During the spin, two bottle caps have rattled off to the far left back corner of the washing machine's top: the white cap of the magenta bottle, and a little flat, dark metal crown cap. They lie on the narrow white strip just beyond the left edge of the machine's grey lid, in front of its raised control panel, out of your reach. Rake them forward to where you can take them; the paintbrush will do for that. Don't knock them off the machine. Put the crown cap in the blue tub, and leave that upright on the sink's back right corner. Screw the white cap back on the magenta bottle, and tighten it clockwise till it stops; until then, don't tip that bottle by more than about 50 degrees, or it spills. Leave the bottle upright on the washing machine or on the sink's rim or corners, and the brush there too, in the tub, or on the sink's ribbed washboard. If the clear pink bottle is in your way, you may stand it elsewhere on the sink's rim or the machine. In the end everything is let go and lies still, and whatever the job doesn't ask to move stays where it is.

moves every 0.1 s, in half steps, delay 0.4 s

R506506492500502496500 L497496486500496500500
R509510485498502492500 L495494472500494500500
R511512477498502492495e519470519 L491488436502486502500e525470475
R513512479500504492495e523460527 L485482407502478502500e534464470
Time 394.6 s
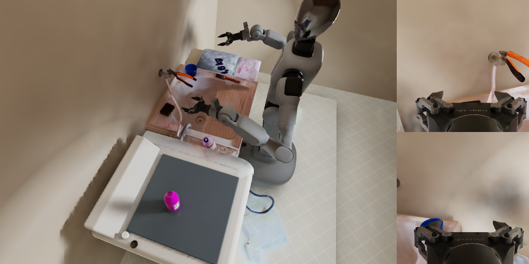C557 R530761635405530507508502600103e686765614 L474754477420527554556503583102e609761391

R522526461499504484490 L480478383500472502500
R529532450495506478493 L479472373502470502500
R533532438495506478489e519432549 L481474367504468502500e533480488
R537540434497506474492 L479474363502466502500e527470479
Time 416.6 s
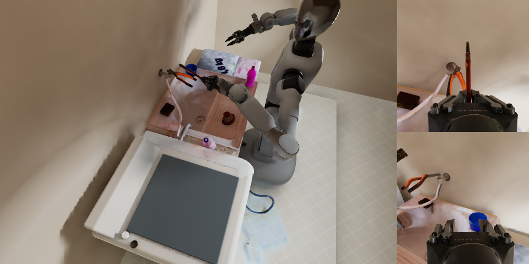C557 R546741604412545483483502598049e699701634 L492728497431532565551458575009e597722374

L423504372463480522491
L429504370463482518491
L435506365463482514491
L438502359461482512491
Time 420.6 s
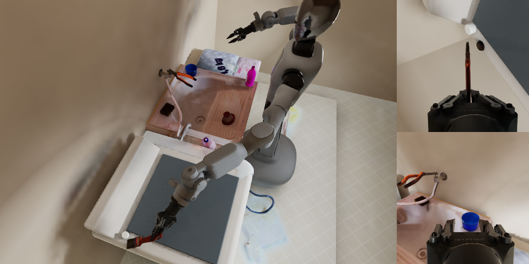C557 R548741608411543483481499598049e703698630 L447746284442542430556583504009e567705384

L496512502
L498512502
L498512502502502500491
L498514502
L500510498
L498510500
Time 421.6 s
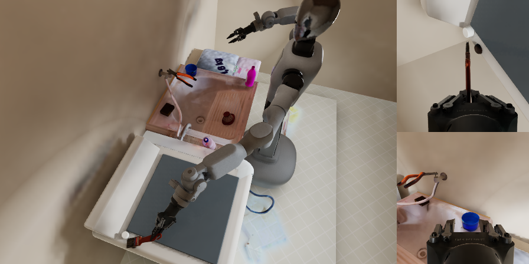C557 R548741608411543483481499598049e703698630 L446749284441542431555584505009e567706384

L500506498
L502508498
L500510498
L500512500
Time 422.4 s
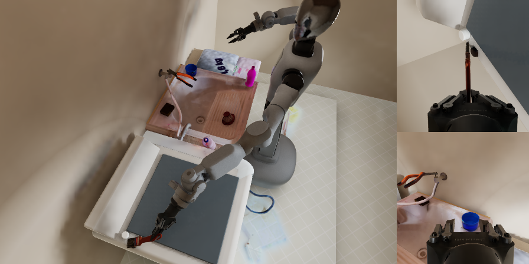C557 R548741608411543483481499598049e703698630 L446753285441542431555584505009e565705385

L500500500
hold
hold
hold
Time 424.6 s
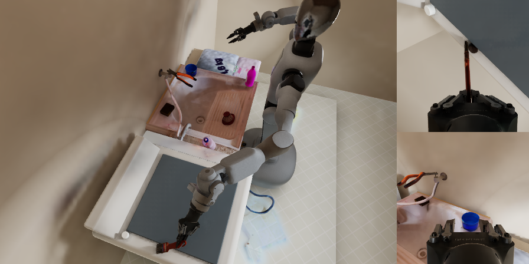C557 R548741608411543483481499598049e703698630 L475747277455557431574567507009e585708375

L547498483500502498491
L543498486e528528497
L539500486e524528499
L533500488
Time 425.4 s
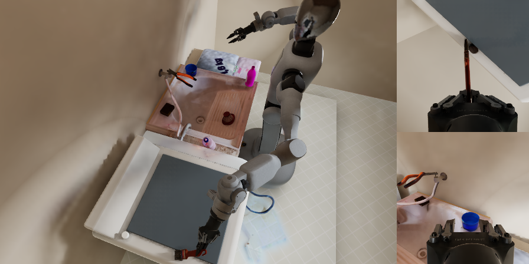C557 R548741608411543483481499598049e703698630 L495747270456558432576565506009e600717372

L484480507
L443466521498502508491
L415458529499502512491
L390474538499500512491
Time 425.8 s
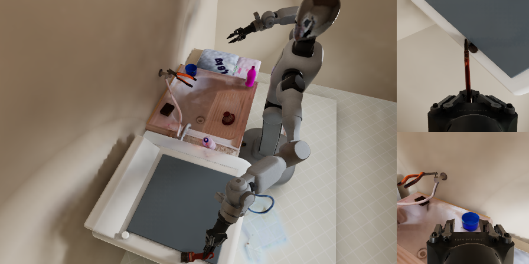C557 R548741608411543483481499598049e703698630 L501747268455559433576565505009e603719372

L376490543499500514491
L376506543499500514491
L380514538497498516491
L384524538495496518491
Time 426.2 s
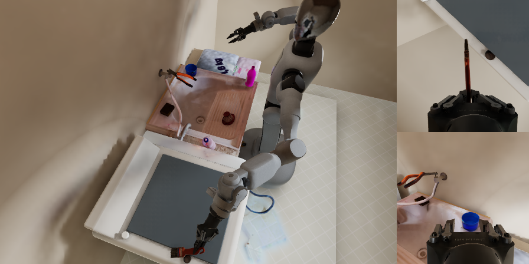C557 R548741608411543483481499598049e703698630 L488740273451556433572569505009e597715373

L386530538495496518491
L402532531495496514491
L413528523495496514491
L446522509496496508491
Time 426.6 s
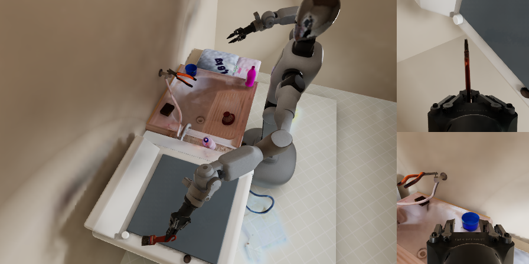C557 R548741608411543483481499598049e703698630 L459741284444548433561579505009e581706377

L474514497496498502491
L493504490
L502500492
L502498496
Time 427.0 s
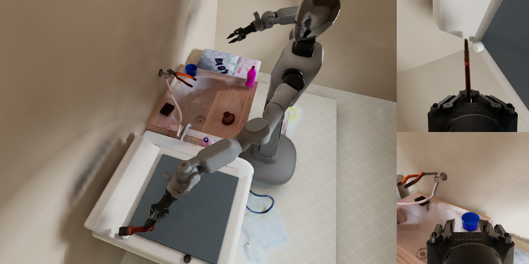C557 R548741608411543483481499598049e703698630 L437747293439540432551586505009e562702387

hold
hold
hold
hold
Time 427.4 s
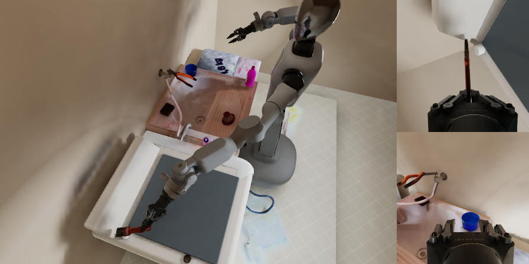C557 R548741608411543483481499598049e703698630 L435749292439539431551586504009e557704391

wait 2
L502510496496498500491
L504520492492498498491
L504526496494498498491
L504524496498496500491
L504516498
L502508500
L516502495500500492491
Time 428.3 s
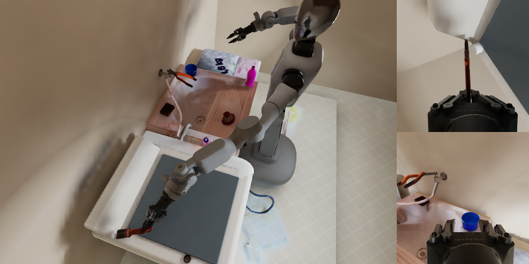C557 R548741608411543483481499598049e703698630 L435751291440537429551586502009e557705392

L528498491501500488491
L543492484503500484491
L555488481501500482491e539466472
L559488481501500482491e544470470
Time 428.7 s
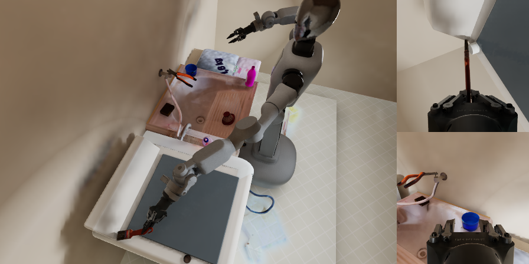C557 R548741608411543483481499598049e703698630 L436753291441536428551586501009e557706392

L559490483501502480491
L559492483503502482491
L563494481503502486490
L563496479503502488490
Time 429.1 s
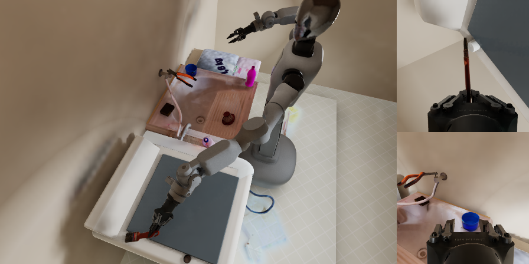C557 R548741608411543483481499598049e703698630 L447750286446543428562579501010e565701386

L563498479503502488490
L561498481503502490490
L559500481504502492490
L557502483504504494490
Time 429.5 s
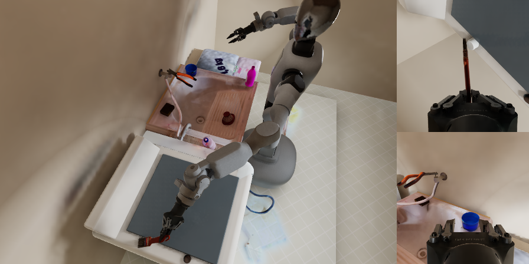C557 R548741608411543483481499598049e703698630 L458747282450549429569572501010e574701381

L557502483504504494490
L557504481504502496490
L557502481502502496490
L547504485
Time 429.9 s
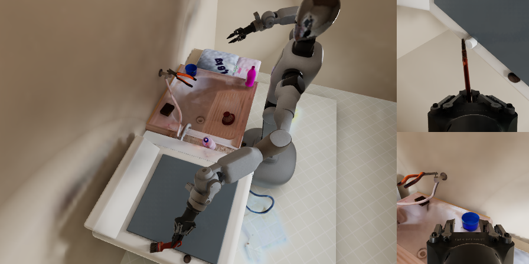C557 R548741608411543483481499598049e703698630 L471745277452553430574567499010e583708376

L537504488502500496490
L522504495
L512508497
L508508500
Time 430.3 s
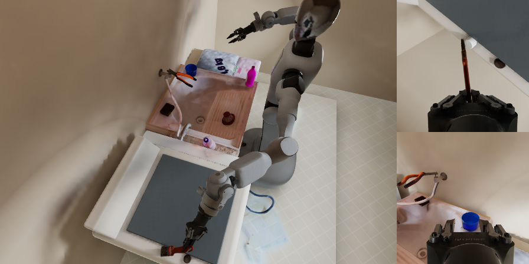C557 R548741608411543483481499598049e703698630 L481744273452554431576565498010e591716374

L506508500
L506508498
L506508500
L506508500
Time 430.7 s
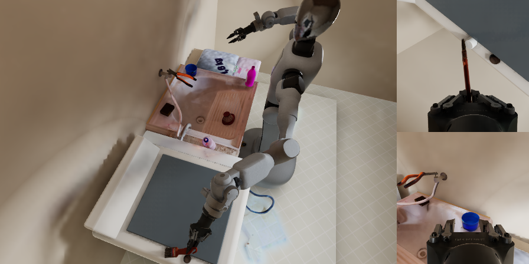C557 R548741608411543483481499598049e703698630 L484744272452555432577564498010e593718374

L506506500
L504506498
L504506498
L498496502
L494486504
L481472519506498504490
L468460534513496509490
L465478550521490519490
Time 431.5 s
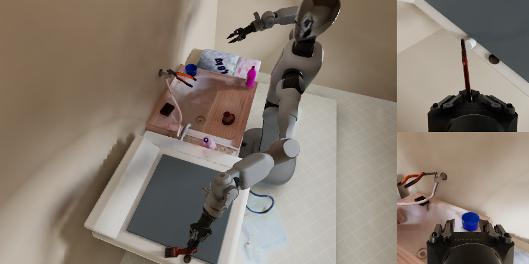C557 R548741608411543483481499598049e703698630 L485744272452555432577564498010e592718374

L469502558530486528491
L473516560532486528491
L471514562534486528491
L469512564534486530491
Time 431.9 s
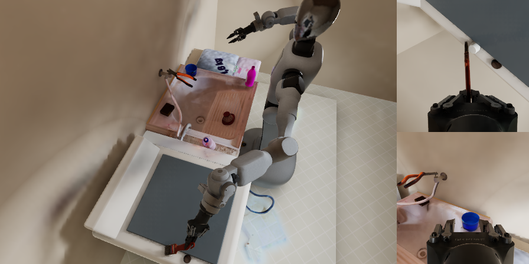C557 R548741608411543483481499598049e703698630 L482741277453559434575566506009e590716374

L471512562532486530491
L473516562532486528491
L469512564534486528491
L469510564534486528491
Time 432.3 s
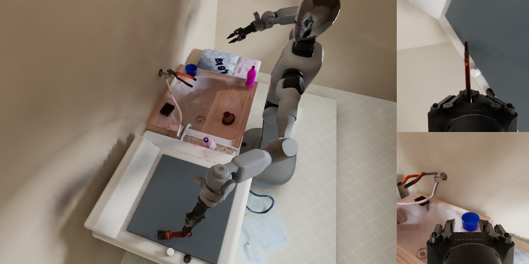C557 R548741608411543483481499598049e703698630 L478747290449566445559574532009e591718375

L471510560532484530491
L473512560532484530491
L473512562534486528491
L471510562532486528491
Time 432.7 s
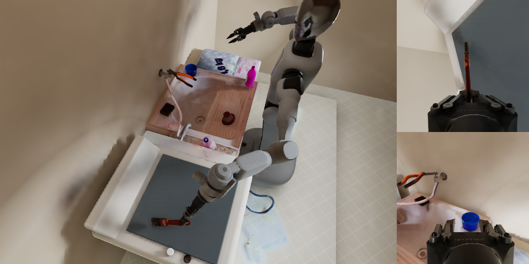C557 R548741608411543483481499598049e703698630 L473753302442568456540571558009e594725375

L473512558532484528491e498572530
L478528543523490521491e496570532
L481536527513494515491
L489528511505496510491
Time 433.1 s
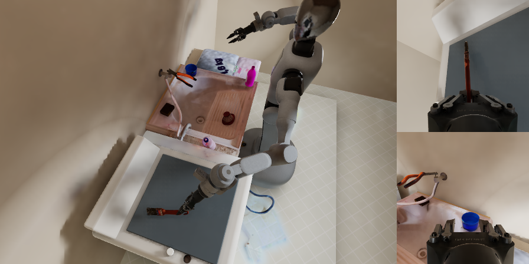C557 R548741608411543483481499598049e703698630 L469760316433566467516557580009e596736378

L494520504
L496506504500500502521
L496500504500500500521
L496494500500500502517
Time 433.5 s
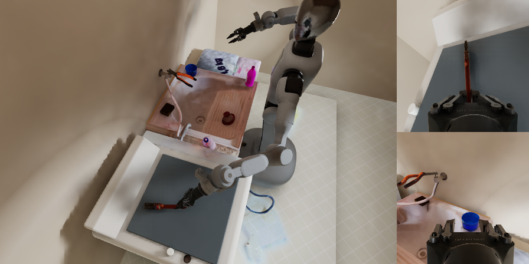C557 R548741608411543483481499598049e703698630 L466767322428563470506549587010e596747383

L498494498500498502506
hold
hold
hold
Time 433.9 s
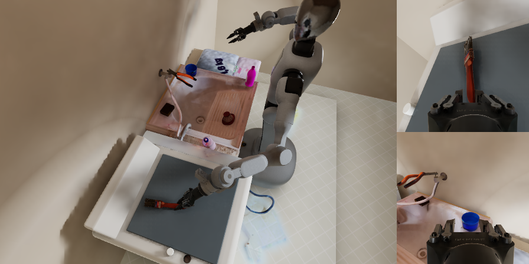C557 R548741608411543483481499598049e703698630 L466769323427562470506549587026e597749384

L504488500
L508480502
L514458505500500500513
L520440507498500500513
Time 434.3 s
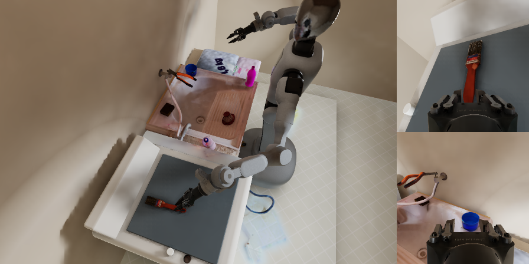C557 R548741608411543483481499598049e703698630 L466769323427562470506549587029e597749384

L514442503496502502513
L508460504498502502506
L504478500e494504504
L498484498e492506504
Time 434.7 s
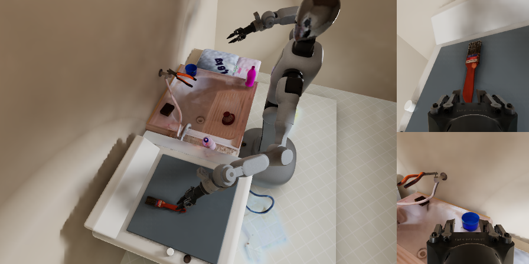C557 R548741608411543483481499598049e703698630 L469766324428563471506547588036e598748384

L494488502
L498492500
L498492500
L498490500
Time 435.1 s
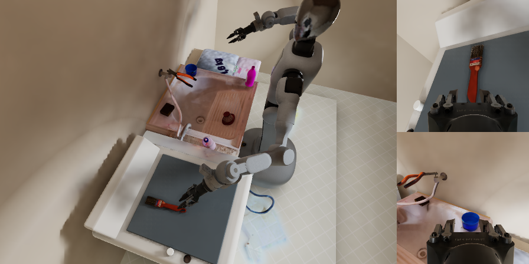C557 R548741608411543483481499598049e703698630 L471760324428563471506548588044e599747383

L498492500
L498494498
L498496498
hold
hold
